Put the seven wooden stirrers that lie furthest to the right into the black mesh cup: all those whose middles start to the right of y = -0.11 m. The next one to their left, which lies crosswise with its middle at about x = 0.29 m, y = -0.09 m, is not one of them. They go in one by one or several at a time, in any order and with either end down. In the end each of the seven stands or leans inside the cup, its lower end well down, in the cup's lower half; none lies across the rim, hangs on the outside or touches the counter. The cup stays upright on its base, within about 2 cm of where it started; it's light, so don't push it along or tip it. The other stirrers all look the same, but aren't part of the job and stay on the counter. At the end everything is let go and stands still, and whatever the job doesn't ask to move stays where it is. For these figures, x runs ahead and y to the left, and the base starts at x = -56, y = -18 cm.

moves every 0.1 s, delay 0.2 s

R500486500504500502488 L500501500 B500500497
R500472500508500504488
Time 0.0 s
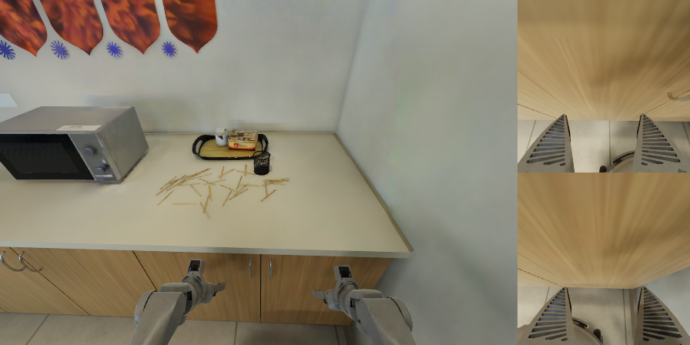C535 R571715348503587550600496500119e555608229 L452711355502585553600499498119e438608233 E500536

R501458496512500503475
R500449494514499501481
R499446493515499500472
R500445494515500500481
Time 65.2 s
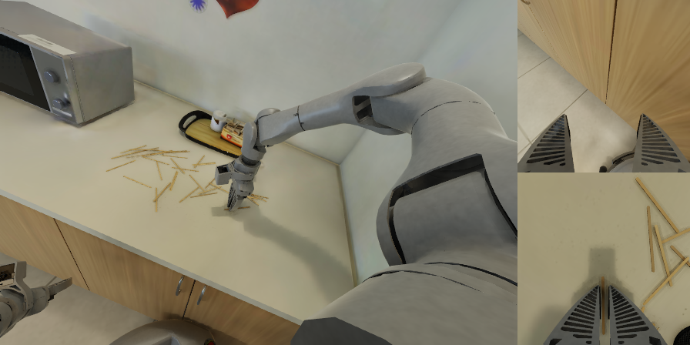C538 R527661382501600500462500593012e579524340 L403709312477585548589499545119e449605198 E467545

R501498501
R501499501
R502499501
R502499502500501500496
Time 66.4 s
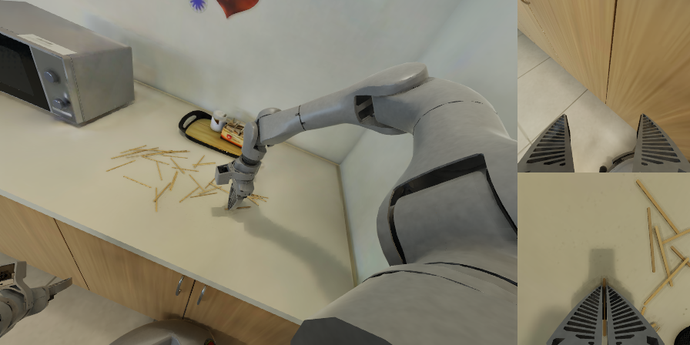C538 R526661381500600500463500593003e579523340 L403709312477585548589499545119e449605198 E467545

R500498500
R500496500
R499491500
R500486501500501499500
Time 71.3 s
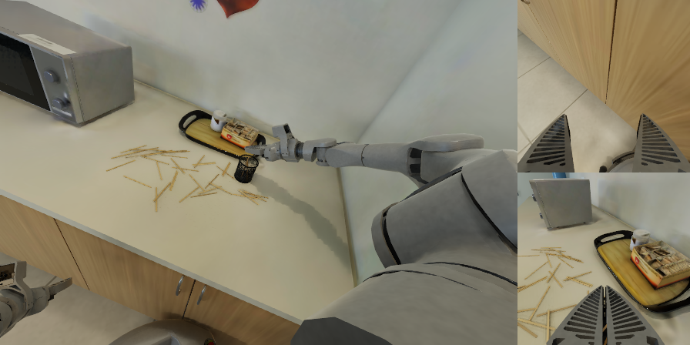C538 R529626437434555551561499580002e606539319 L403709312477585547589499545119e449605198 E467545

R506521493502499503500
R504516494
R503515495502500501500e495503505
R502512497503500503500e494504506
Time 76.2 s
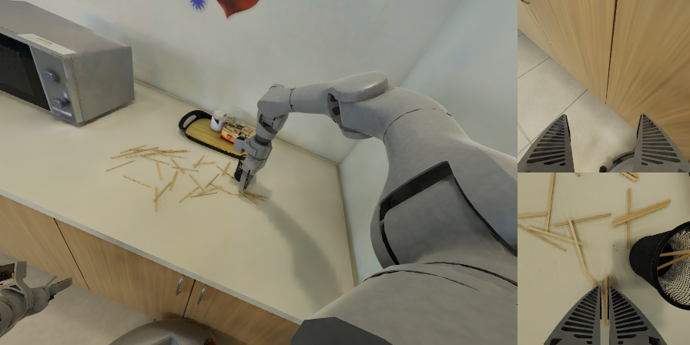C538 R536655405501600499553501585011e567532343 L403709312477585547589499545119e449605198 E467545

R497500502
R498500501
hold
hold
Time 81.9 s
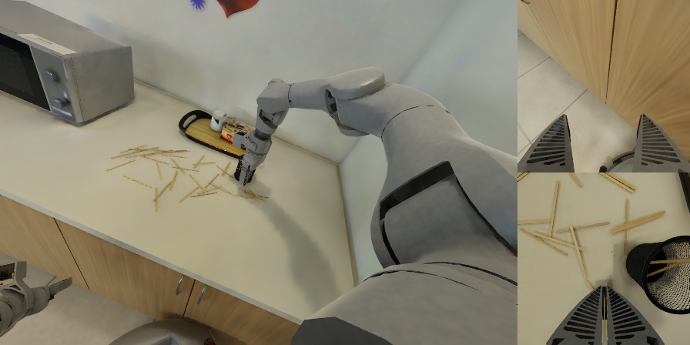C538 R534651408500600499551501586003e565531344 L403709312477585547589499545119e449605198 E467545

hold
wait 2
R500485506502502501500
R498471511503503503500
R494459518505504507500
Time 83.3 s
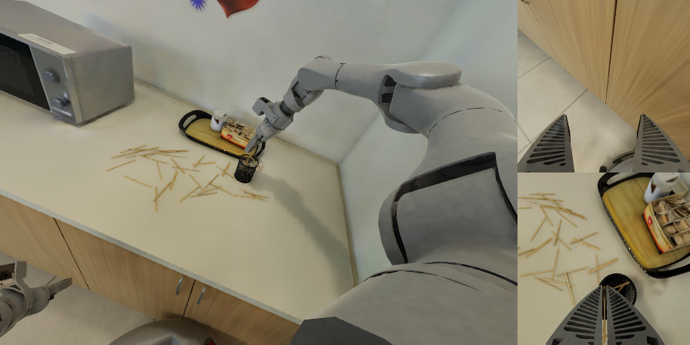C538 R529622429472594521560500580003e583522338 L403709312477585547589499545119e449605198 E467545

R494492515506501508500
R496494510504501505500
R497497509504501506500
R495496513507501509500
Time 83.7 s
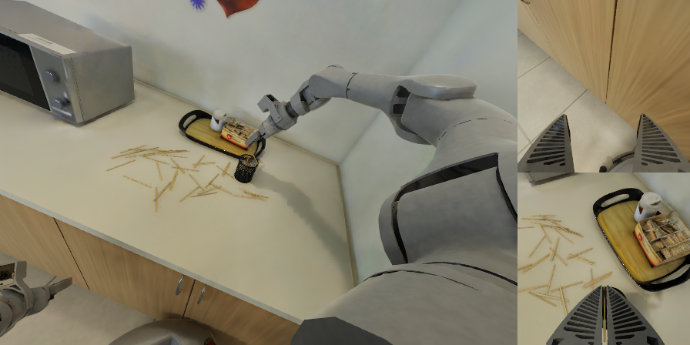C538 R528619435463588529562499579003e589524335 L403709312477585547589499545119e449605198 E467545

R497497514507501510500
R499501511508501512500
R501504509510502514500
R505510503509502512500
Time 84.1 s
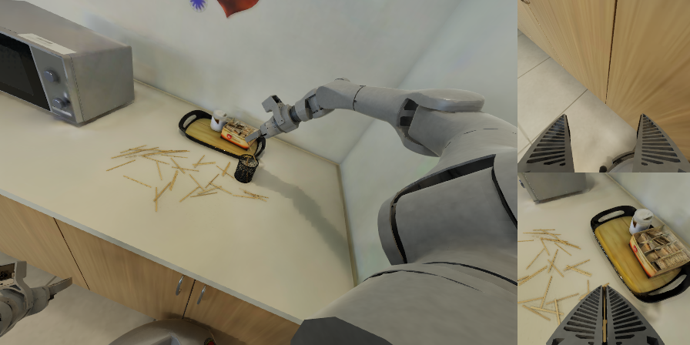C538 R527617440453580538562499578003e595528331 L403709312477585547589499545119e449605198 E467545

R507513497507501509500
R507515495506501508500
R507513496505501506500
R507514496504500505500
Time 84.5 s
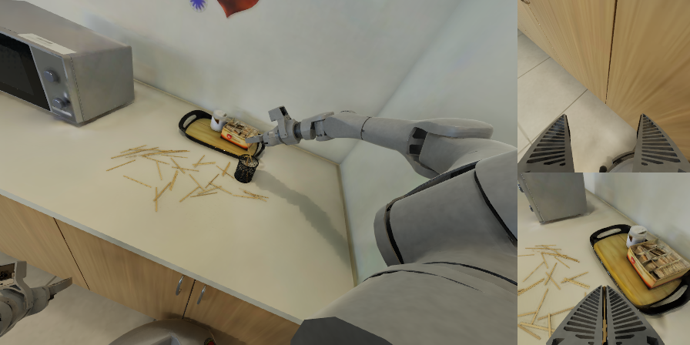C538 R527619441442566547563500578003e602535323 L403709312477585547589499545119e449605198 E467545

R506515496504500505500e504504495
R507517494504501506500e503503496
R501503501505500506500
R502504502505500505500
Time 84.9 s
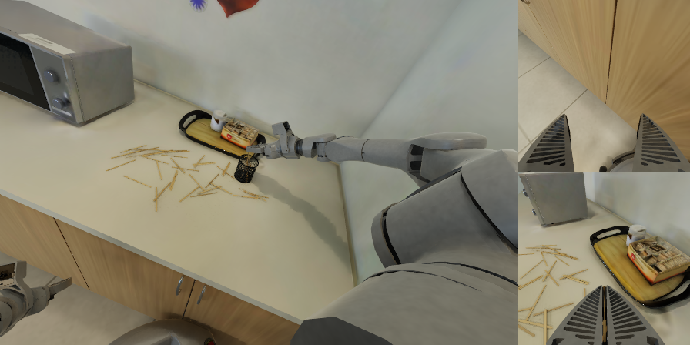C538 R530627438437559551563500577003e605538320 L403709312477585547589499545119e449605198 E467545

R505515496503500504500
R505518494502500503500
R503513495
R503511496501500502500
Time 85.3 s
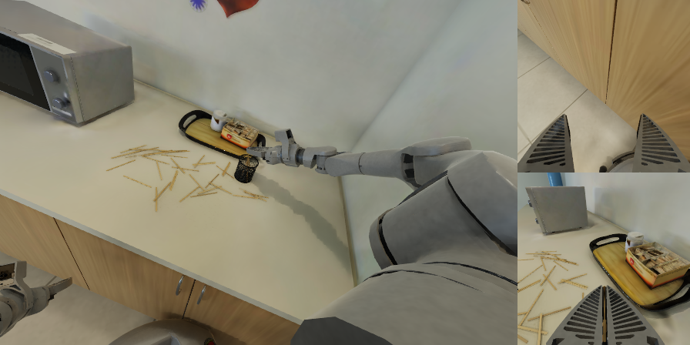C538 R531628438434551555563499577003e605540319 L403709312477585547589499545119e449605198 E467545

R503509498502500503500
R502508498501500502514e497501504
R500503499500500501510e498497503
R496494503501500500505
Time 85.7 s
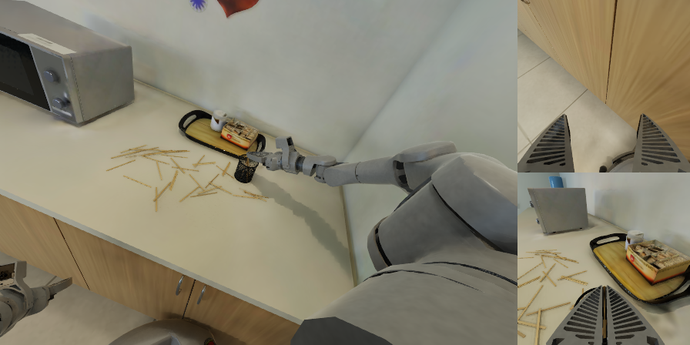C538 R533633437432548556564500577006e605543319 L403709312477585547589499545119e449605198 E467545

R497494503
hold
hold
R501492501
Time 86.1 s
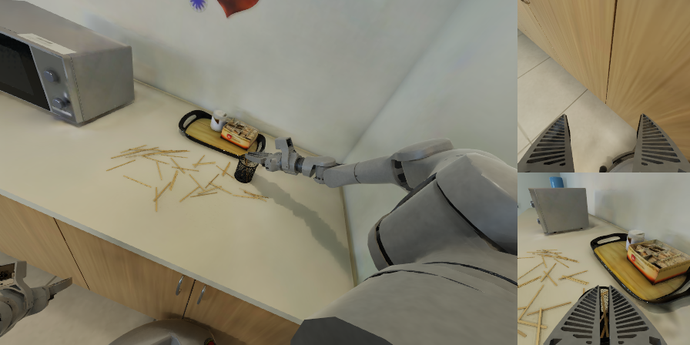C538 R532633437432548556563500578013e604542320 L403709312477585547589499545119e449605198 E467545

R501484501
R500481501498499497500
R500483500495498494500
R498481495494495491500
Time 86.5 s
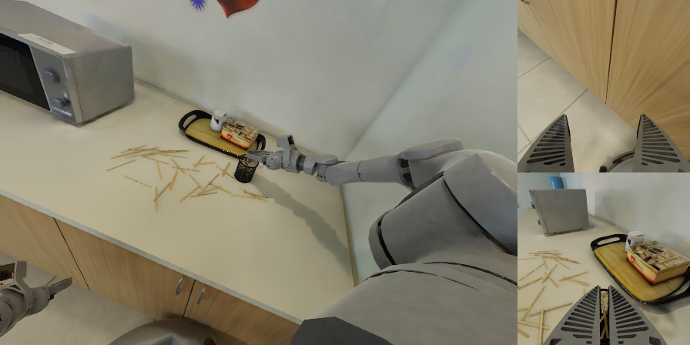C538 R533630436433550555563500578013e606540319 L403709312477585547589499545119e449605198 E467545

R496480489492493489500e499475505
R496478488492492489500e496472508
R491469492495490490500
R493477488494490489500
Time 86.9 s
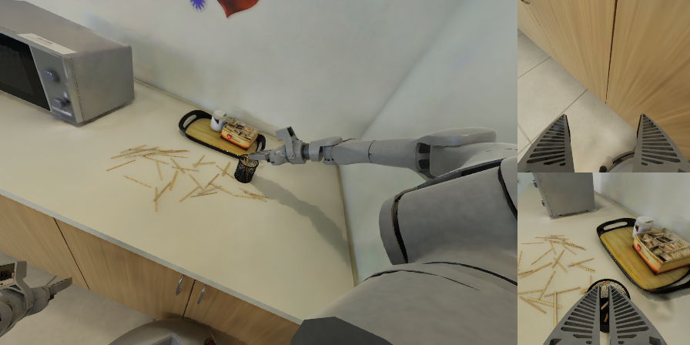C538 R534628431438566543557501582013e606533319 L403709312477585547589499545119e449605198 E467545

R496483484494490487500
R497483484494490486500
R496484483494490487500
R498485483495489487500
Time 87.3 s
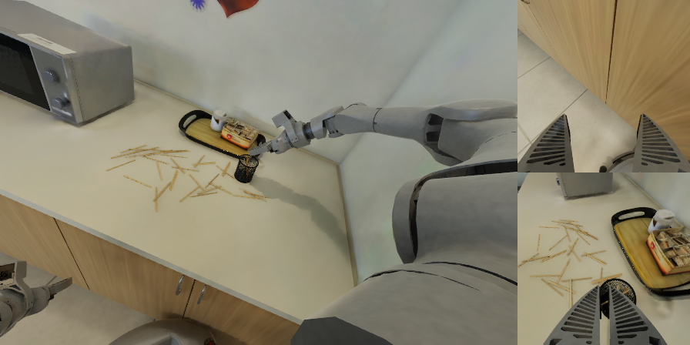C538 R533620424445579527545500589013e603523324 L403709312477585547589499545119e449605198 E467545

R500486483496490486500
R499487486497491487500
R498489487497492489500e487490509
R499495493498496494500e493499505
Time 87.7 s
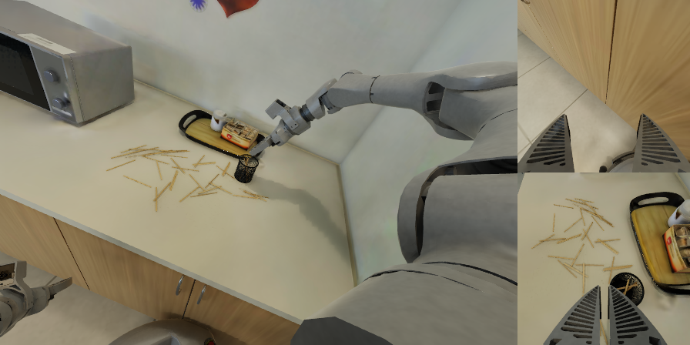C538 R533615417458590514532500595013e597514329 L403709312477585547589499545119e449605198 E467545

R500502495
R501503497
R501502498
R501502498
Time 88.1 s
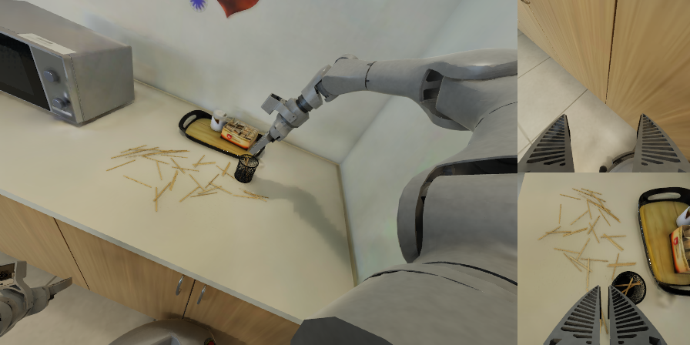C538 R532613415464593510527500596013e594512331 L403709312477585547589499545119e449605198 E467545

R501502498
R501501498
R501501499
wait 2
R501509499500497497500e496501504
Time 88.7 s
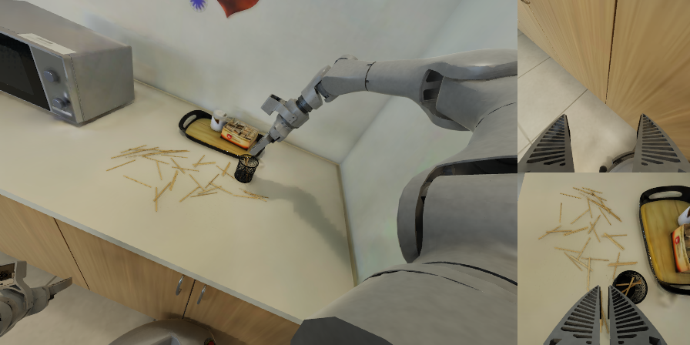C538 R532613414464593510527500596013e593512331 L403709312477585547589499545119e449605198 E467545

R504534494500492489500e485506511
R504562487500485481500e472514520
R501583477498479478500e462524524
R496590467496477479500e459533523
R492581465496479483500e464535517
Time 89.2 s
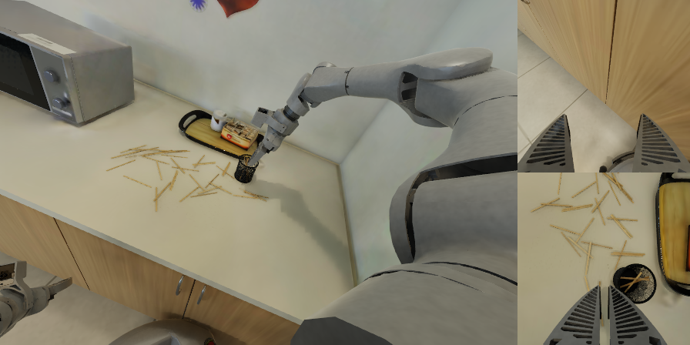C538 R535629411481598506512496599013e587515335 L403709312477585547589499545119e449605198 E467545

R493557472497486490500e476526510
R497527486498494496500e490512504
R496507497
R496500501
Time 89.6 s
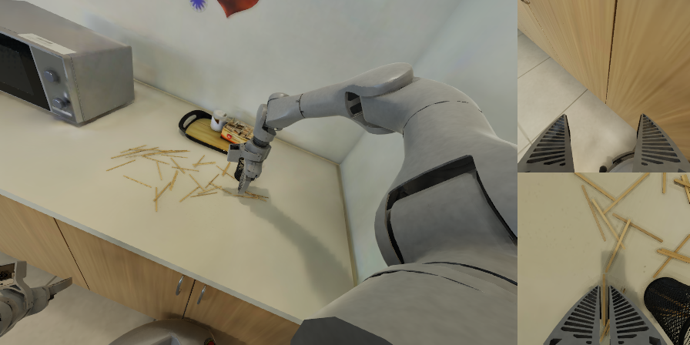C538 R533656400501600499488501599013e575526342 L403709312477585547589499545119e449605198 E467545

R496500501
R496500501
R496500501
R498500500
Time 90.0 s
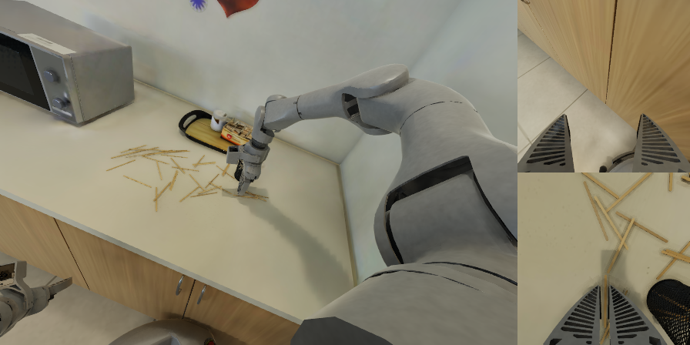C538 R533657400501600499487501599013e574526342 L403709312477585547589499545119e449605198 E467545

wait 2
R499502500
R499504500
R500505501
R500505501
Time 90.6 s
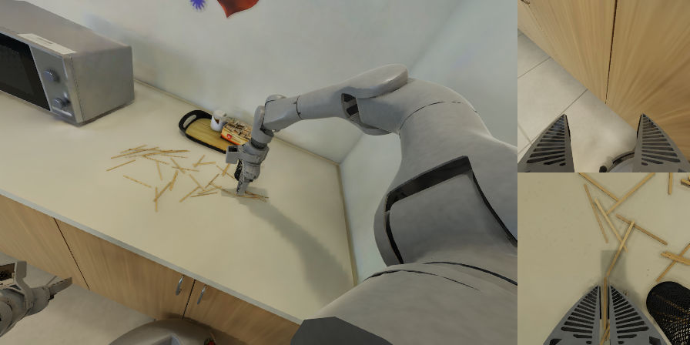C538 R532657400501600499486501599013e574527342 L403709312477585547589499545119e449605198 E467545

R500505501
R500504502
R500503502501501501500
R500503501
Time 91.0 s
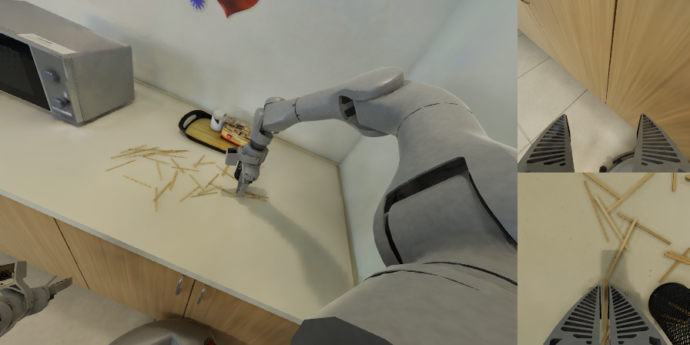C538 R532659400501600499486501599013e574528342 L403709312477585547589499545119e449605198 E467545

R500503500
R499503500
R499503501
R500502501
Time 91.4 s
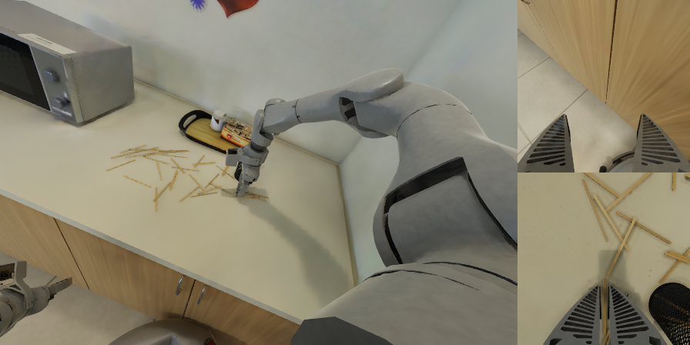C538 R533660400500600500487501599013e574528342 L403709312477585547589499545119e449605198 E467545

R500503501
R499503501
R499502501
R499502501
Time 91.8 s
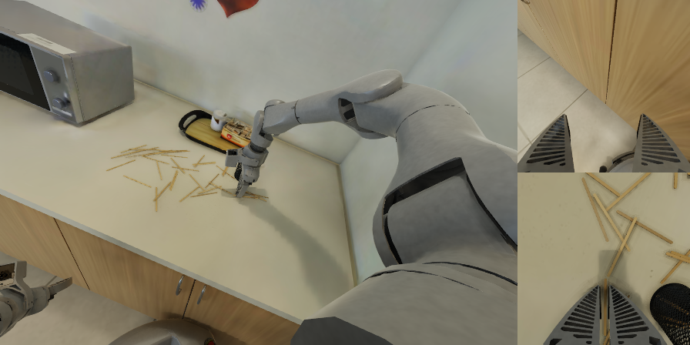C538 R533660400500600499487501599013e574529342 L403709312477585547589499545119e449605198 E467545

R499502501
R499503501
R499503502
R500502502
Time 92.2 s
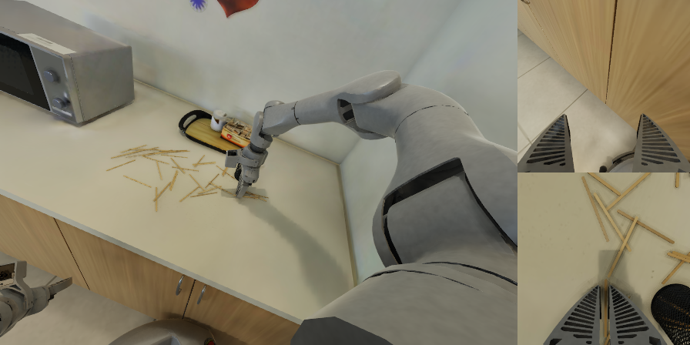C538 R533661400500600499487501599013e574529342 L403709312477585547589499545119e449605198 E467545

hold
R499501501501500500495
R499502501501500500495
R500502502501500500495
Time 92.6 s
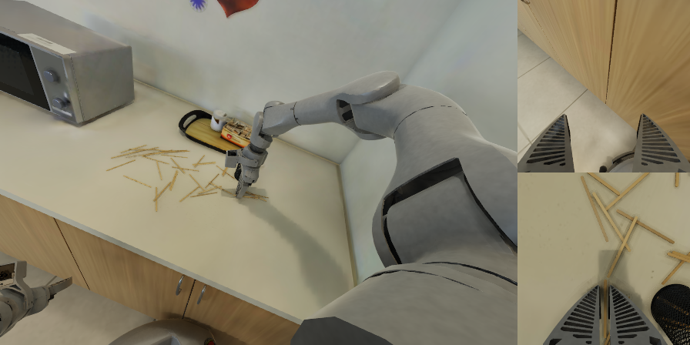C538 R533661400500600499487501599013e573530342 L403709312477585547589499545119e449605198 E467545

R500501504
R500500504
R500499504
R500500502501500500495
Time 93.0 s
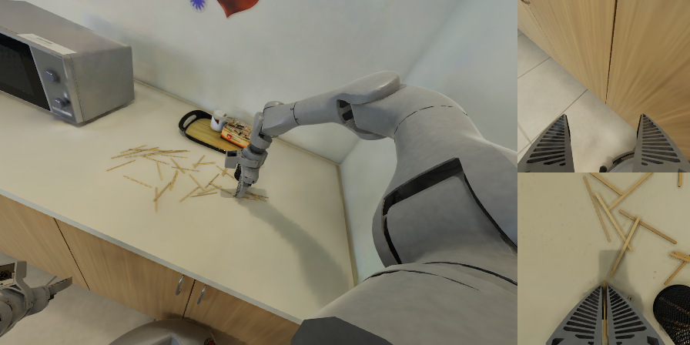C538 R532661399500600499487501599004e573529342 L403709312477585547589499545119e449605198 E467545

R500500501500500500495
R500500502
R500500502
hold
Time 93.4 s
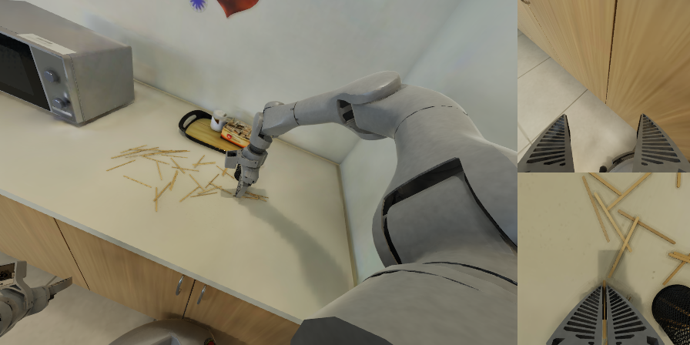C538 R532661400500600500487500599003e574529342 L403709312477585547589499545119e449605198 E467545

R500500500500500500509
hold
hold
hold
hold
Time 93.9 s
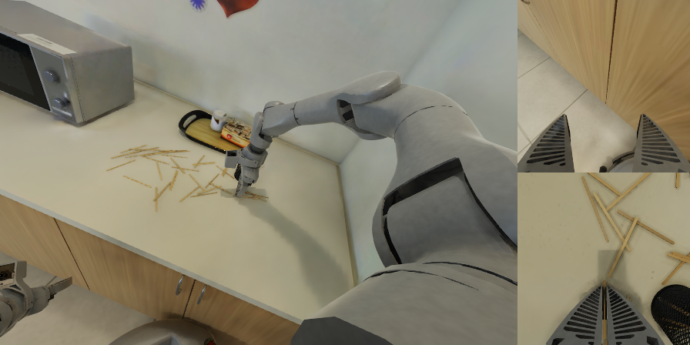C538 R532661400500600500487500599003e574529342 L403709312477585547589499545119e449605198 E467545

R501498501
R501495501
R501490501500501500500
R502486501
R502482503500505499500
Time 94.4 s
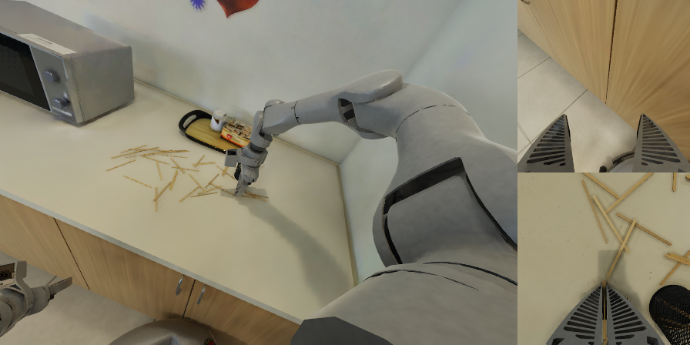C538 R532660400500600500487500599003e574529342 L403709312477585547589499545119e449605198 E467545

R502480505500508499500
R501481507500510500500
R500482509500512501500
R501489506500508500500
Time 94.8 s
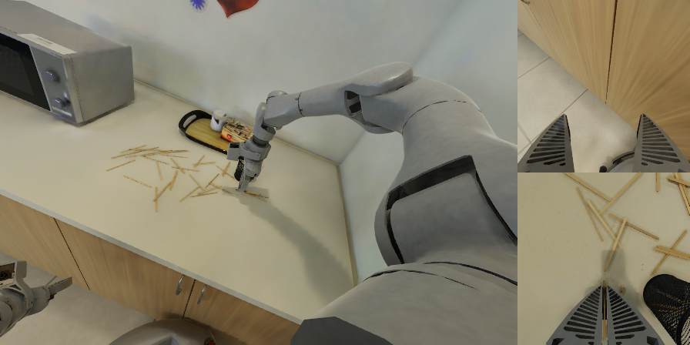C538 R533653401500600500495500600003e574525342 L403709312477585547589499545119e449605198 E467545

R501496503500503500500
hold
hold
hold
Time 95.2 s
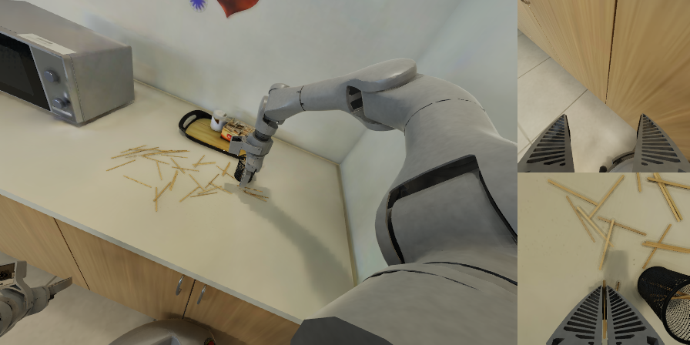C538 R533650403500600500503500600003e574524342 L403709312477585547589499545119e449605198 E467545

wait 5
R499494506500504504500
R498487513500508508500
R497480520501511511500
R497477523502513513500
R498476524503513514500
R499477525504513513500
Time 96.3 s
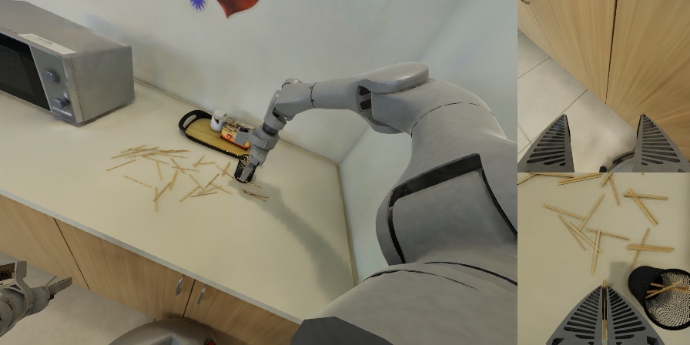C538 R531643408488599501516501599003e579524340 L403709312477585547589499545119e449605198 E467545

R498477526505514513500
R498476526505514513500
R499476525505513513500
R499476525506513513500
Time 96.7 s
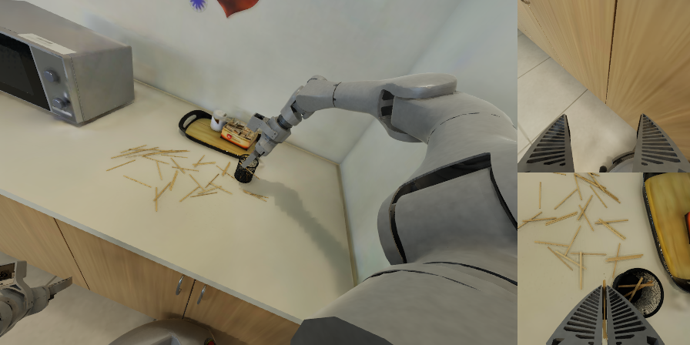C538 R529633418469595511535501594003e587525336 L403709312477585547589499545119e449605198 E467545

R498476526508512513500
R498476526508512513500
R498477526509511513500
R498478527510510513500
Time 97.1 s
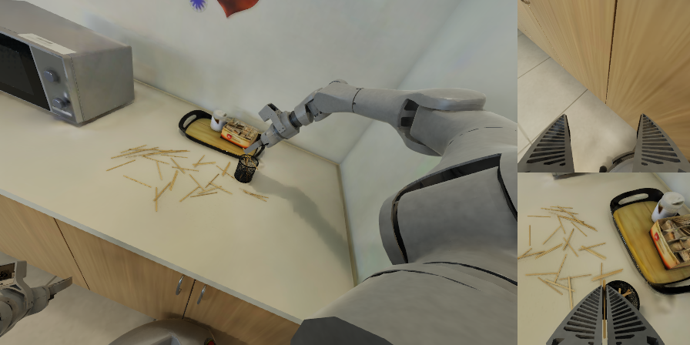C538 R528622429455586526552501586003e595527331 L403709312477585547589499545119e449605198 E467545

R500493518508507510500
R502510508506503507500
R503519502504502506500
R504521501504502506500
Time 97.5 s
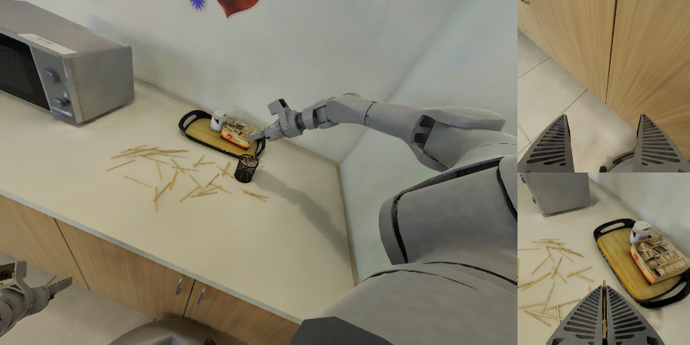C538 R527615438446573542561500579003e601531325 L403709312477585547589499545119e449605198 E467545

R504518500502502503500
R504519497501501502500e502500498
R503519496502500502500e501499499
R500508503504500503500
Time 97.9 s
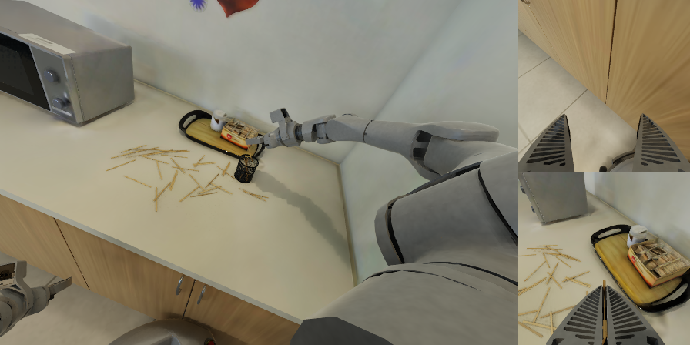C538 R528621439442567546563501577003e604534322 L403709312477585547589499545119e449605198 E467545

R501510502504500503500
R505520497502500502500
R506521495501500502500
R505521494502500502500
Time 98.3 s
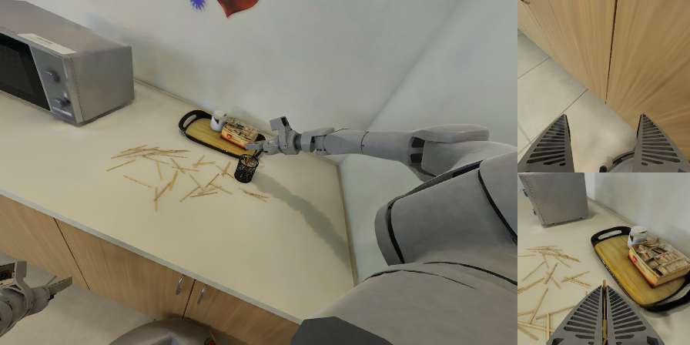C538 R528624439439562550563500578003e604535321 L403709312477585547589499545119e449605198 E467545

R505522493502500502500
R506522493502500502500e498504502
R506519494502500502500e497502504
R501511497503499502500
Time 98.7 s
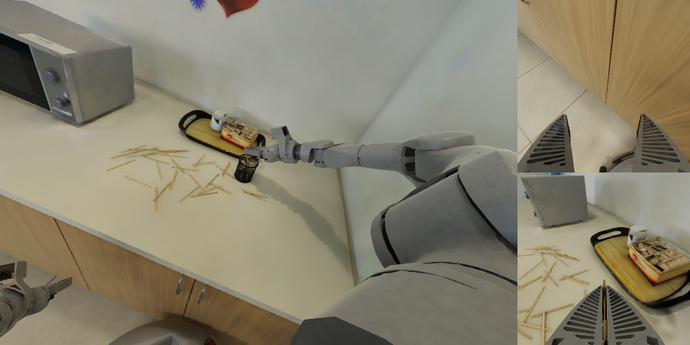C538 R530631438437557552564500577003e604538321 L403709312477585547589499545119e449605198 E467545

R501513496502499502500
R503513494500499501514
R501508496500499500508
R499504498
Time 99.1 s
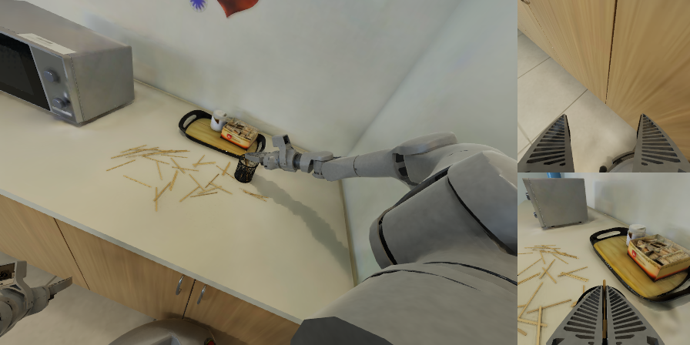C538 R531635437435553554563500577006e603540321 L403709312477585547589499545119e449605198 E467545

R499503498
R499502499
R499502499
R499494499
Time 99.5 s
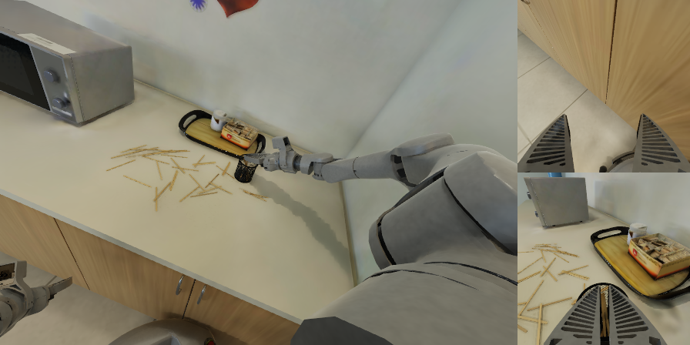C538 R532635436434553553563500578012e603540321 L403709312477585547589499545119e449605198 E467545

R500485499
R502483501497501497500
R502485502495501494500
R502482500493501491500e501474503
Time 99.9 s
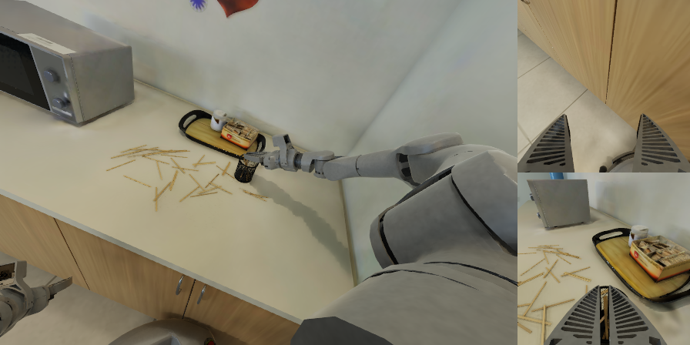C538 R531633436434553553562500578012e604539320 L403709312477585547589499545119e449605198 E467545

R504480496491501488500e499470505
R498467501492500489500
R501472498492499488500
R504480492491499487500
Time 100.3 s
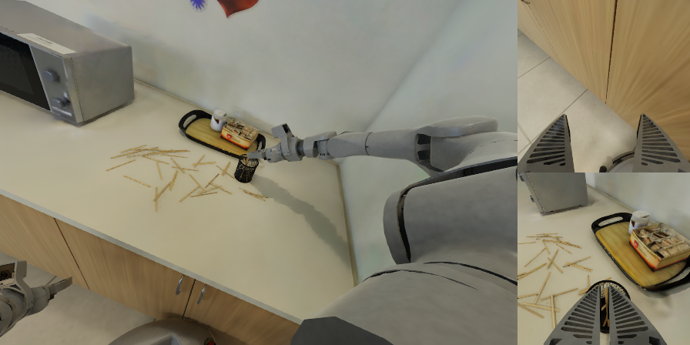C538 R533628433444570545564501577012e605529321 L403709312477585547589499545119e449605198 E467545

R504481490490499487500
R505482489490500487500
R506482491490500487500e477478517
R504483493492500489500e477484516
